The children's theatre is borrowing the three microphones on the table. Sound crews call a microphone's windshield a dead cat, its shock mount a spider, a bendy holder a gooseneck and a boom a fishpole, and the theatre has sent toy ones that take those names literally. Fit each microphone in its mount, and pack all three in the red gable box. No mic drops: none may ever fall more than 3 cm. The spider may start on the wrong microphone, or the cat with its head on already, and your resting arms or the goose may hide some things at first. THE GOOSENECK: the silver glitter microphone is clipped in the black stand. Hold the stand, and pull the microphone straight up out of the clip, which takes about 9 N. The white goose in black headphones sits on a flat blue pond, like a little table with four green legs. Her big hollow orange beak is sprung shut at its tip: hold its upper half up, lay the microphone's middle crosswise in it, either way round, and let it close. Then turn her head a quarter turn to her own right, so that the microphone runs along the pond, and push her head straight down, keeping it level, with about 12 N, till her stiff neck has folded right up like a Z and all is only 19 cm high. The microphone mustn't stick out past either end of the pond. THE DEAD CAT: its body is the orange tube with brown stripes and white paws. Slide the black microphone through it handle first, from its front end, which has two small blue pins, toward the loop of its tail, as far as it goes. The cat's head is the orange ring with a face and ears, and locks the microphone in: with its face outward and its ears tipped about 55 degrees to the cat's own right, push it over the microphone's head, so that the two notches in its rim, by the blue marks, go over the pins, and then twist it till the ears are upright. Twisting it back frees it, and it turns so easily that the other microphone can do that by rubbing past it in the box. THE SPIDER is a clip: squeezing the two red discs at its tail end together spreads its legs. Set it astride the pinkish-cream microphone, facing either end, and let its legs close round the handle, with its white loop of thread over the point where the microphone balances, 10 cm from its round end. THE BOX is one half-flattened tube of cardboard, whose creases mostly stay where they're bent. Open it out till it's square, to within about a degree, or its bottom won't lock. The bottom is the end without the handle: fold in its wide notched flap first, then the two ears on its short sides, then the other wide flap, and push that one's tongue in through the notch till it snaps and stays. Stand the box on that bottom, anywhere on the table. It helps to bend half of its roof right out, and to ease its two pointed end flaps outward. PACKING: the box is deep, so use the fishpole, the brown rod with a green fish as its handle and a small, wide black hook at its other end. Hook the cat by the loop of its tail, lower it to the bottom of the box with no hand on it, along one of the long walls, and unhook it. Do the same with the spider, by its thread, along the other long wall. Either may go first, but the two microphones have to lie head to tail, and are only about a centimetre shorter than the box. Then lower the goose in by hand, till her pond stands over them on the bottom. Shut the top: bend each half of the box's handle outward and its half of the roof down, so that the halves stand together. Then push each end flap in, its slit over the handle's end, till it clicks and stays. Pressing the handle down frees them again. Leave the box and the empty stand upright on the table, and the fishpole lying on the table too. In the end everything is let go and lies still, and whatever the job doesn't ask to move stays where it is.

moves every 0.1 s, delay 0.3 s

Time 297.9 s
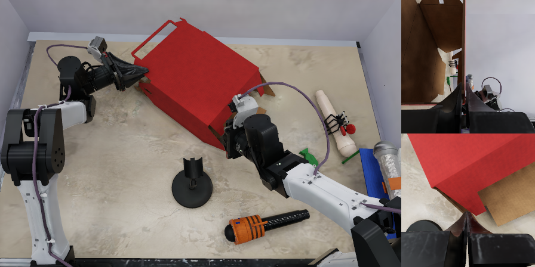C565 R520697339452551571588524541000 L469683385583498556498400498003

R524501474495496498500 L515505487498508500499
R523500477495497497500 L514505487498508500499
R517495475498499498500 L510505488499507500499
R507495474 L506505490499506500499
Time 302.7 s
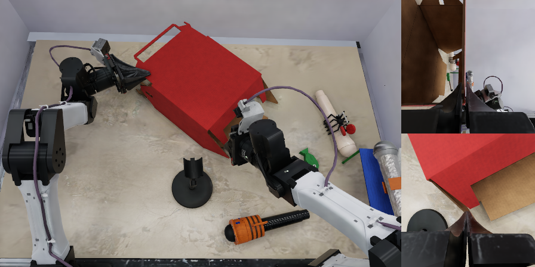C565 R523695332454555570589524540000 L471684383586498551498400499003

R484496520506500502500
R482494520506500503500
R481492521506500504500
R480491522506500504500
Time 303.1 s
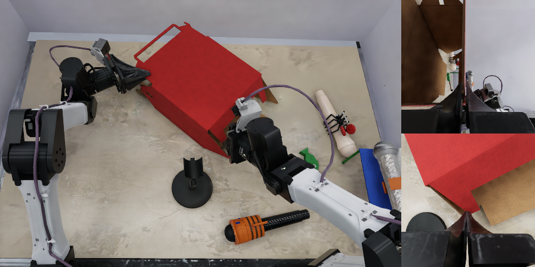C565 R522697334454555570588524540000 L471684383586498551498400499003

R479490522505500504500
R482488519506500504500
R483487519506500504500
R483486518506500505500
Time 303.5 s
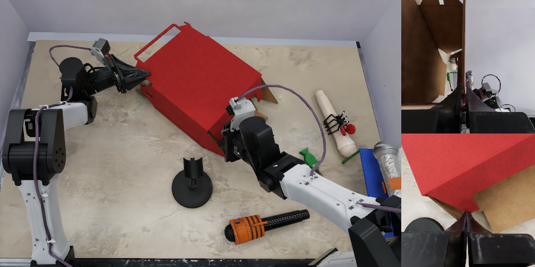C565 R520699336454555570589523540000 L471684383586498551498400499003

R482487519505499505500
R486488516505499504500
R490489512504499503500
R493490509504498503500
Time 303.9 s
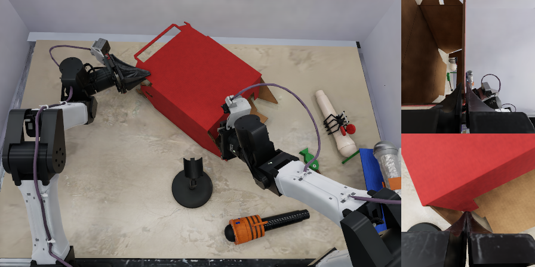C565 R518700338455555570589523539000 L471684383586498551498400499003

R494490509504498503500
R493490509504498503500
R494490509504499502500
R494490509504499502500
R494490509504499502500
R494490509504498502500
R494490509504498502500
R494490509503498503500
R494490509504499502500
R494490509504499502500
R494490509504499502500
R494490509504499503500
R494490509504499503500
R494490509504499502500
R495490509503499502500
R494490509503499502500
R495491508503499502500
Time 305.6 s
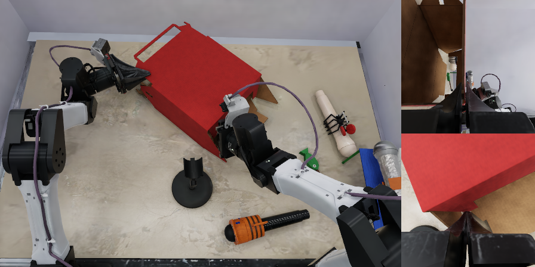C565 R517701339455555570589523539000 L471684383586498551498400499003

R495492508503499502500
R496493507503499502500
R496493507503499502500
R496493507503499502500
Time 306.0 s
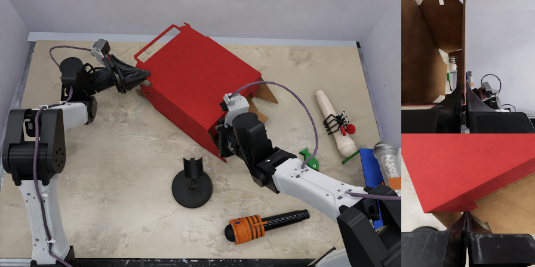C565 R517700339454554570589523540000 L471684383586499552498400500003

R496493507503499502500
R496493507503499502500
R496493507503499502500
R496493506502499502500
R497493505
R497495503
R498497501
hold
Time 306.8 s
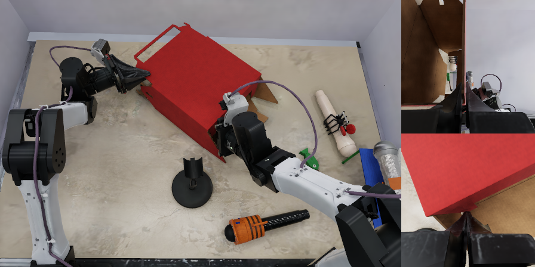C565 R516699340454553571588524540000 L471684383586499552498400500003

hold
R511496491500499499500
R522493481
R531491472499498498500
R527495458498500498500
R517503450496501497500
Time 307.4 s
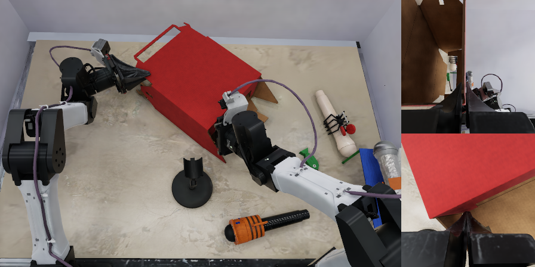C565 R515698340453552571588524541000 L471684383586499552498400500003

R508516448493501496500
R496532452492502495500
R490541460493504496500
R495539472494505496500
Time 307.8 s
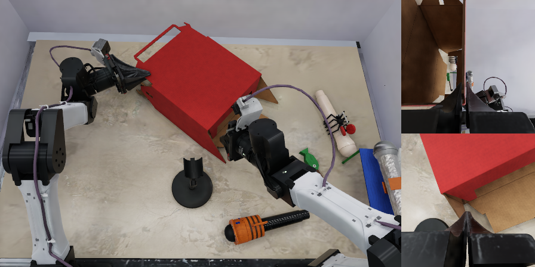C565 R520690333450546573586524544000 L471684383586498551498400500003

R498538494496505497500
R502535514497506499500
R508525523499504499500
R514514525500503499500
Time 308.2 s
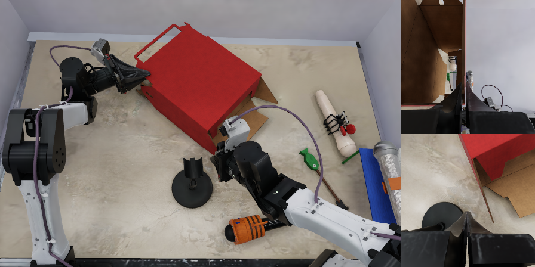C565 R514697322448549570585524546000 L471684383586498551498400499003

R517498526
R514492526
R512499523
R513506521
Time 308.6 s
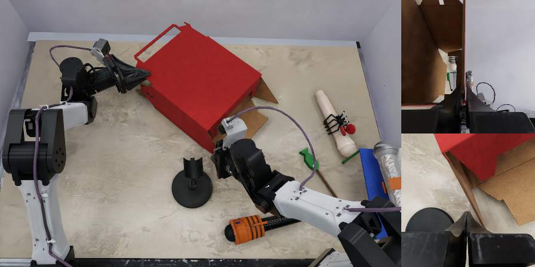C565 R515704328452551571587524542000 L471684383586498551498400499003

R510507513499499497500
R508507513498500497500
R506507512498500496500
R505507513498501496500
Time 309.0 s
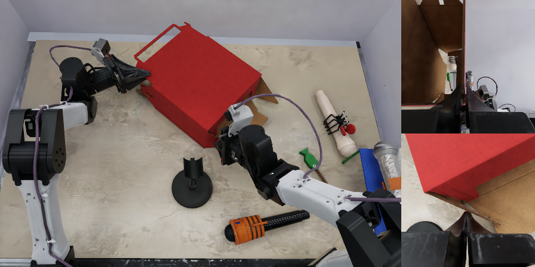C565 R517702336450548572586526543000 L471684383586498551498400499003

R505509511497501496500
R505509508496501496500
R504509508496501496500
R504510507496502496500
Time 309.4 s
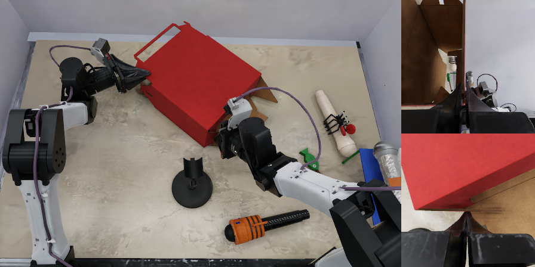C565 R517703341450549571586525544000 L471684383586498552498400498003

R505510505496502496500
R506508501497502497500
R506506498498503498500
R507505497498503498500
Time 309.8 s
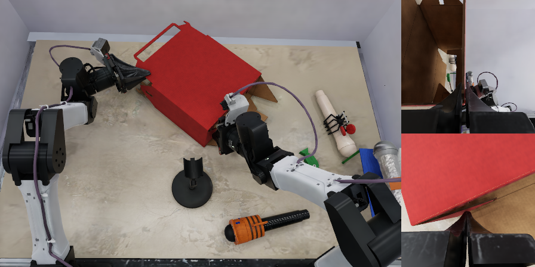C565 R516703343450550570586525544000 L471684383586498552498400498003

R507505497498503498500
R506505497498503498500
R506505497498502498500
R506505497498502498500
R507505497498503498500
R506505497498502498500
R506505497498502498500
R507505497498502498500
R506505497498502498500
R506505497498502498500
R506505497498503498500
R506505497498502498500
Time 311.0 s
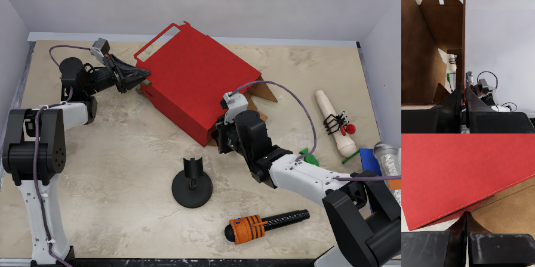C565 R516704344450550570586525544000 L471684383586498552498400499003

R506505497498502498500
R506505497498502498500
R506505497498502498500
R506505497498502498500
R506505497498502498500
R506505497498502498500
R506505497498502498500
R506505497498502498500
R505505497498502499500
R505505496
R504504496
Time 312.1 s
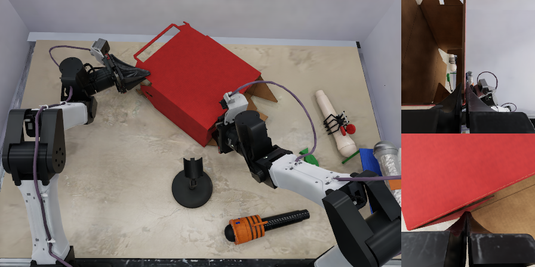C565 R516704344450550571587525544000 L471684383585498552498400499003

R504505496
R519500494498501498500
R533496491497500498500
R542493489496500498500
R549485492497499498500
R548482493497497498500 L499498503
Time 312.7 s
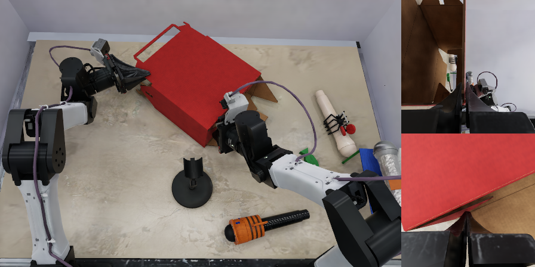C565 R517704344451551571587524543000 L471684383586499551498400500003

R543490500496495498500 L499498503
R539498508495495498500 L499498503
R528502512495494499500 L499498503
R524501516496494499500 L499498503
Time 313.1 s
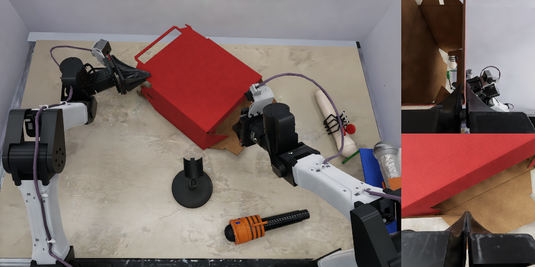C565 R532696347454549574589524539000 L471684382587499550498400501003

R525503517495494499500 L499498503
R523504514495494500500 L499498503
R525503515495494500500 L499499503
R526504515495494500500 L499498503
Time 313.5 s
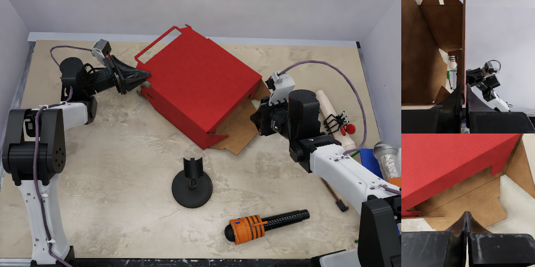C565 R544693354455549574589523539000 L471684382587499550498400501003

R522504513495494500500 L499499503
R524506516495495501500 L499499503
R524508517495495501500 L498499503
R521509515495495501500 L498499503
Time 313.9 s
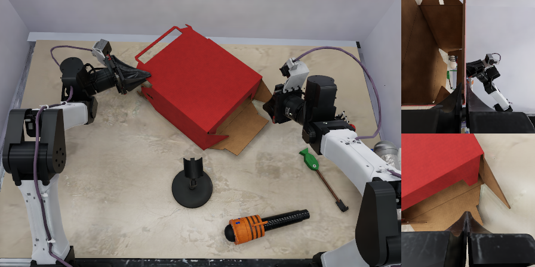C565 R553691362455550574589523539000 L472684382587499550498400501003

R522512517495495501500 L498499503
R521514518495495501500 L498499503
R517514518496495502500 L498499503
R504522518496496502500 L498499503
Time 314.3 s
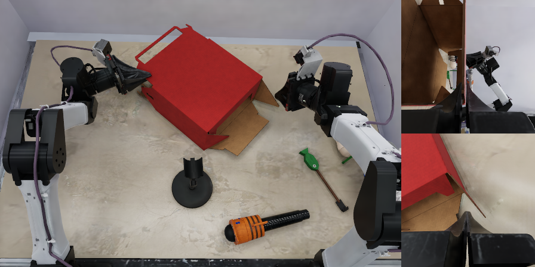C565 R562691371455550574589523539000 L472684382587499550498400501003

R490529517497497502500 L498499503
R481529516498497502500 L498499503
R474532506498498501500 L498499503
R469532496497498501500 L498499503
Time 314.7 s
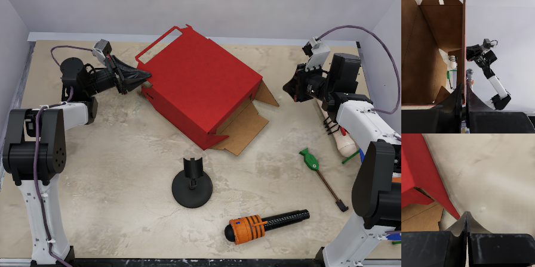C565 R569694379455550574589523539000 L472684382587499550498400500003

R474523493 L498499503
R477515485498500502500 L499499503
R481508481497501502500 L499499502
R480506475497501502500 L499499502
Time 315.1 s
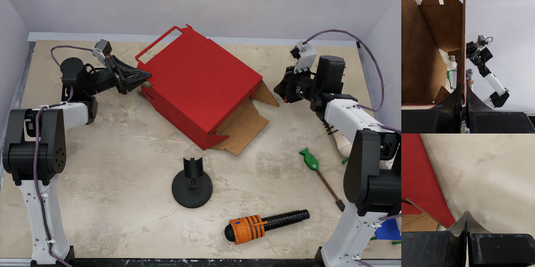C565 R563702382453551572588523541000 L472684382587499550498400500003

R477499473 L499499502
R472492474 L499499502
R471489478 L499499502
R470491483 L499499502
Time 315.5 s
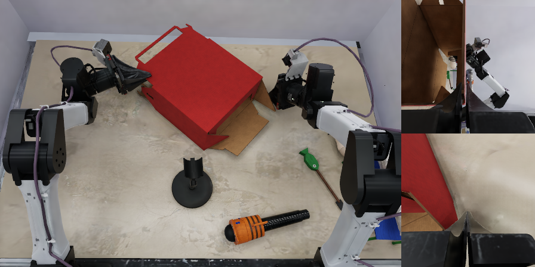C565 R559707378454552571589524540000 L472684382587498550498400500003

R470494486 L500499502
R477496489 L500499502
R478495492
R479495495 L499500502
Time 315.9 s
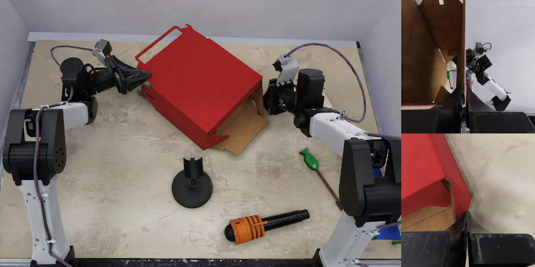C565 R552705374454552572588523541000 L472684382587498550498400500003

R478494497500499503500
R477493498500498503500
R475492499500497503500
R475493499500497504500
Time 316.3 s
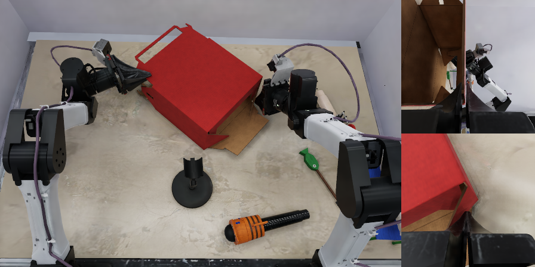C565 R549706374456552573590522539000 L472684382587498550498400500003

R478495496499496504500
R483499492498495504500
R487500491497495503500
R487500491497495503500
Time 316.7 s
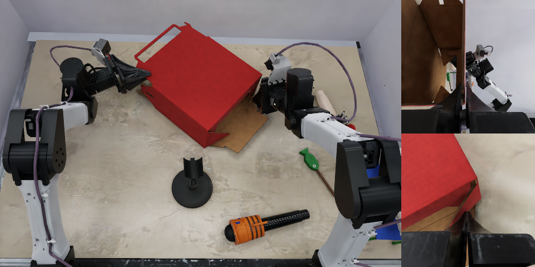C565 R547705375457552574590521538000 L471684383586498551498400499003

R487500491497495503500
R487500491497495503500
R487500491497495503500
R488501491497496503500
R489500493498496503500
R492499495499498502500
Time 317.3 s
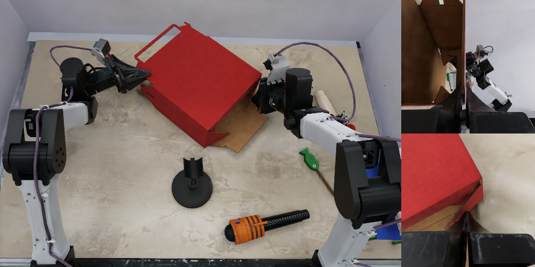C565 R547705375456552573590521538000 L471684383586498551498400499003

R495499497
R496499498
R496499497
R496499497
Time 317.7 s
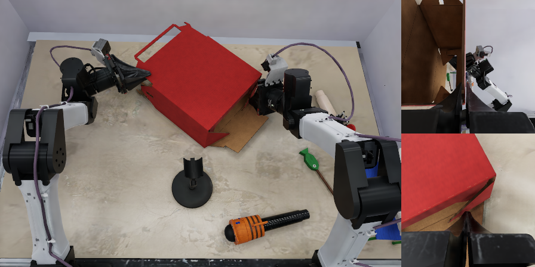C565 R545705373453552571588523541000 L471684383586498551498400499003

R496499497
R496499497
R496499497
R496499498
R498499498
hold
R502499499
R502499499
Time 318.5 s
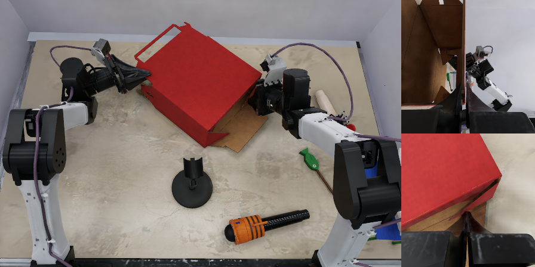C565 R544705373453552571588524541000 L471684383586498551498400499003

R502499499
R502499499
R502499499
R502499499
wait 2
R508497486505500504500
R514495474510501508500
R518493471512501509500
R520487475516502509500
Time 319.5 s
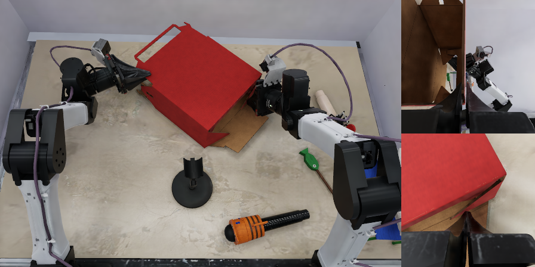C565 R543705372452552570588525541000 L471684383586498551498400499003

R522482481519503509500
R518484485517503507500 L500498500
R510488483514503505500
R503491483512503503500
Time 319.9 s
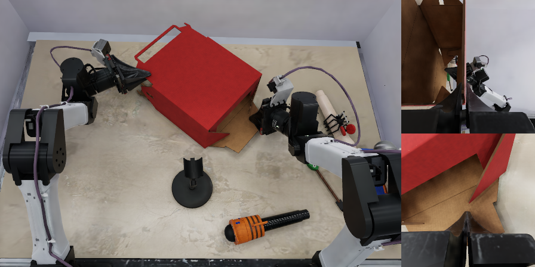C565 R545707358447544572584530544000 L471684383586499551498400500003

R501497476509503501500 L500498500
R501501473507504500500
R501499485506504499500
R502500488505505499500
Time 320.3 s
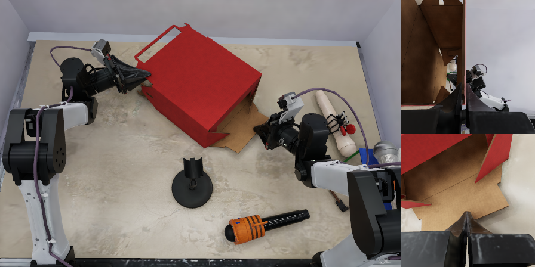C565 R547706349445534576583531546000 L471684383586499551498400500003

R505501491504506498500
R505504488503506498500
R506503492503505498500
R506503496503505498500
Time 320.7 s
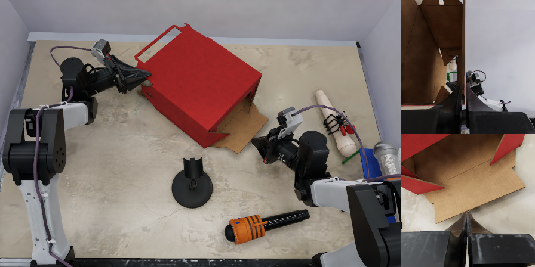C565 R545706340443531576582531548000 L471684383586498551498400500003

R507503499502505498500
R507504498502505498500
R507504498502505498500
R507504498502505497500
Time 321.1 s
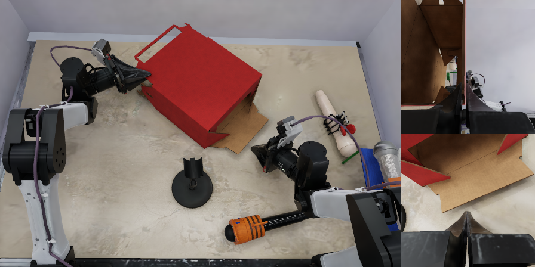C565 R544707335443531576582530549000 L471684382586498551498400500003

R507505498501505497500
R506504499501505497500
R507503501502505498500
R507504503501505498500
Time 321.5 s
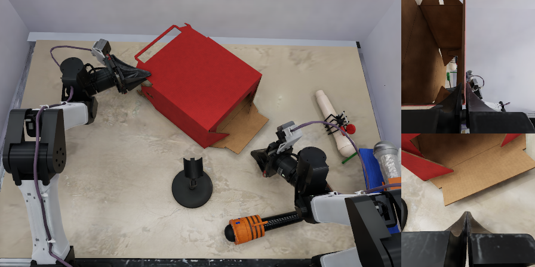C565 R544708332443531576582530549000 L471684382586498551498400500003

R508503505501505498500
R508503507501505498500
R508503507501505498500
R508503507501505498500
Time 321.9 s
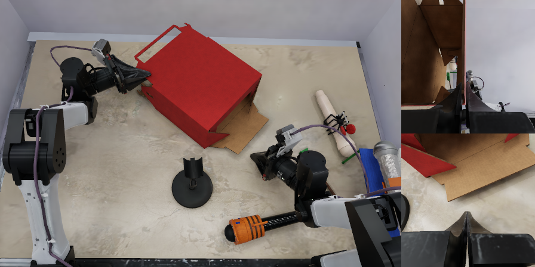C565 R544709330443531576582530549000 L471684382586498551498400500003

R508503506501505498500
R508503506501505498500
R507504505500505498500
R507505504500504498500
R506505504499504498500
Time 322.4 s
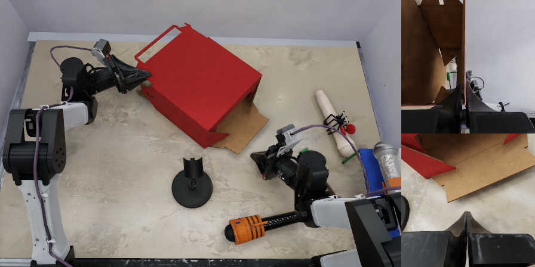C565 R544708330444530577582529549000 L471684382586498551498400500003

R506505503499503498500
R506505503499503498500
R505505503499503498500
R505505503499503498500
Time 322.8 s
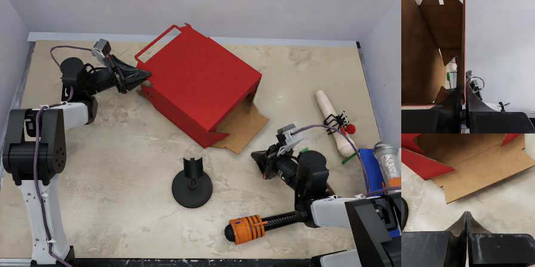C565 R544708331444530578583529548000 L471684382586498551498400500003

R506505503499503498500
R506505503499503498500
R506505503499503498500
R505505503499503498500
R505505503499503498500
R505505503499503498500
R505505502499503498500
R504505502499502498500
R504505502
R504505502
R504505502
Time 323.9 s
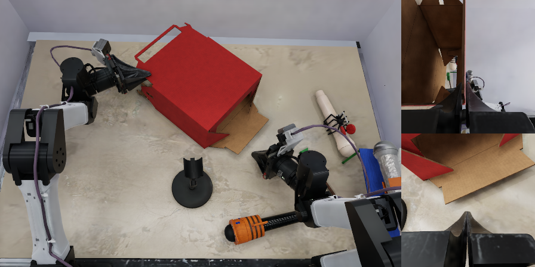C565 R545708331445530578583528547000 L472684382586498551498400500003

R500507506500503499500 L500508499497500500499
R496510511500504499500 L500516498494500501499
R494514512500504499500 L500520497493500501499
R493516513500504499500 L500524497492500501499
R497506515502504500500 L500524497492500501499
R499500515503504500500 L500523496493500501499
R497503513500504499500 L501523496493500501499
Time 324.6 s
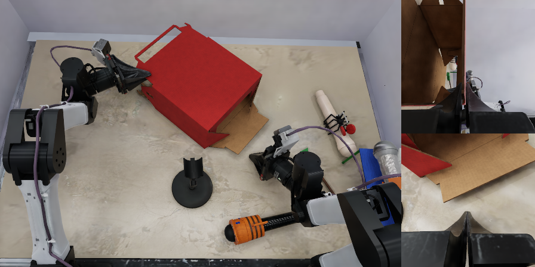C565 R543712331446533578584529546000 L471684382586498551498400500003

R493505515499503499500 L500522497493500501499
R489507517498503499500 L499521496493500501499
R488509518497503498500 L498519495494500501499
R490499517498503499500 L497518494495500501499
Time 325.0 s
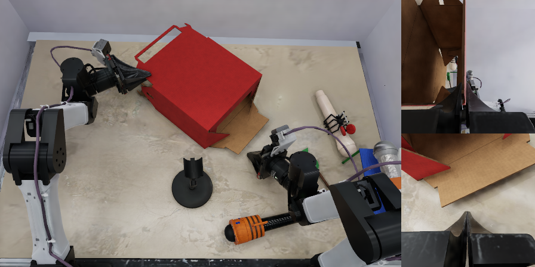C565 R542713333447531579584528546000 L472684382586498551498400500003

R492490516499503499500 L497516493495501501499
R494483514499503499500 L498514494495500501499
R493476514 L499511495496500500499
R491472515 L499511495496500500499
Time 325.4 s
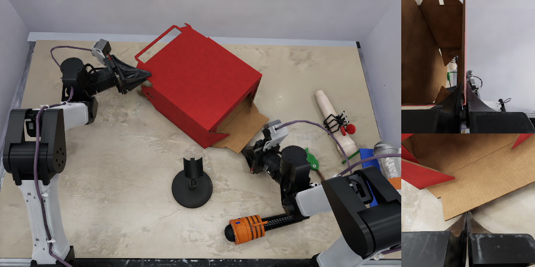C565 R538713336447532579584528546000 L471684382586498551498400500003

R491475515 L499511495496500500499
R494485512 L499511495496500500499
R492486512 L499511495496500501499
R489483514 L500511495496501500499
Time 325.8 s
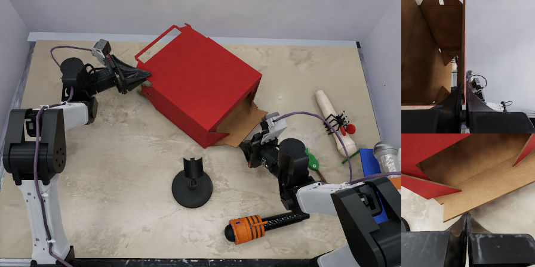C565 R535707339448532579585528545000 L471684383586498551498400500003

R488479515503500501500 L500511495495501500499
R487476516504500502500 L501510495495501500499
R488476515505500502500 L501510495495501500499
R488476515506500502500 L501510495495501500499
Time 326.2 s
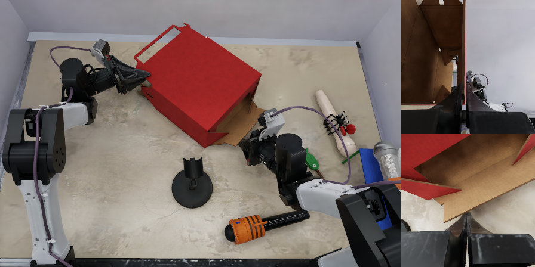C565 R535707339450537578586528542000 L471685383586498552498400500003

R486474517507499503500 L502510495495501500499
R485473518507498503500 L503510495495501500499
R484472519508498503500 L503510495495501500499
R486475517507498503500 L503510495495501500499
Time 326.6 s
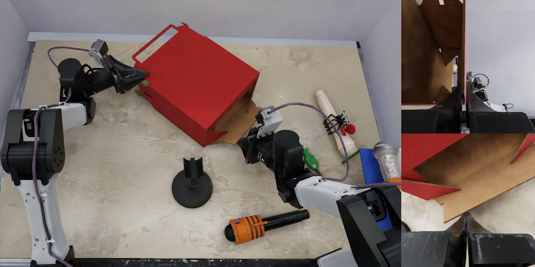C565 R534707340451539578587527541000 L470685383585498552498400499003

R490481513505499502500 L503510495495502500499
R493485510504499502500 L503509496495502500499
R494486510504499502500 L503509496495502500499
R494486510504499502500 L503509496495502500499
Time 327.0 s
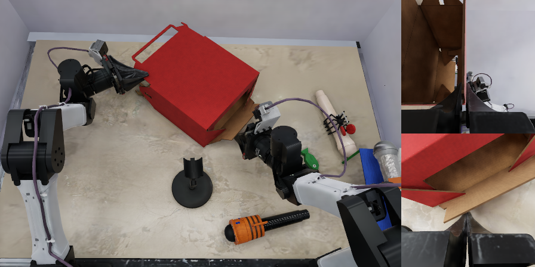C565 R532703343450536578586527543000 L470685383585498553498400499003

R494486510504499502500 L503509496495502500499
R494485510504499502500 L503509496495502500499
R494485510504499502500 L503509496495502500499
R493486510504499502500 L503509496495502500499
R494486510504499502500 L503509496495502500499
R494486510504499502500 L503509496495502500499
R494486510504499502500 L503509496495501500499
R494485510504499502500 L503509496495501500499
R493485510504499502500 L503508496496501500499
R494487509504500502500 L502507497496501501498
R496490507503500501500 L503507497496501501498
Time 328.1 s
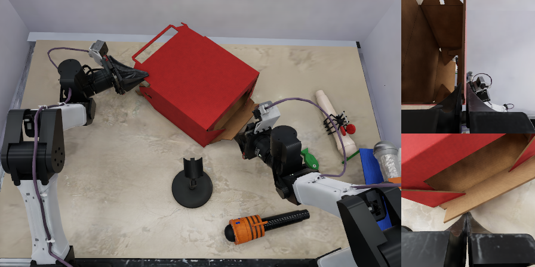C565 R532703343450536578586527543000 L470685383585498552498400500003

R496491506503500501500 L503507497496501501498
R496491506503500501500 L502507497497501501498
R496491506503500501500 L502506497497501501498
R496491506503500501500 L503506497497501501498
